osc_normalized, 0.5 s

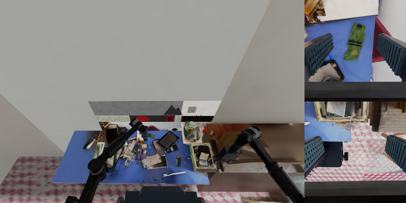R 322 -433 255, 0 2 -100, 2 -100 -2, 84. L 656 108 72, 40 -4 -92, 92 -4 40, 65. Camera -53 25 1278, 69 2 -72, 1 -100 -2

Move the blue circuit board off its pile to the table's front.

[0.000, 0.000, 0.000, 0.000, 0.000, 0.000, -1.00, -0.111, 0.075, 0.103, -0.048, 0.101, 0.290, -0.59]
